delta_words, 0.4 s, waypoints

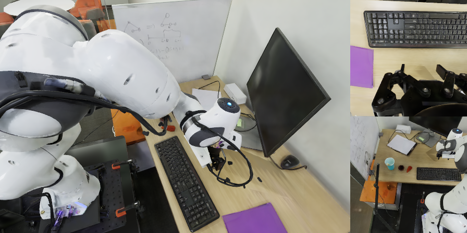R 171 679 358, 0 100 0, -41 0 91, 88. Camera 821, 3 74 67, 100 -4 0

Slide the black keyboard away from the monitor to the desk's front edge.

done
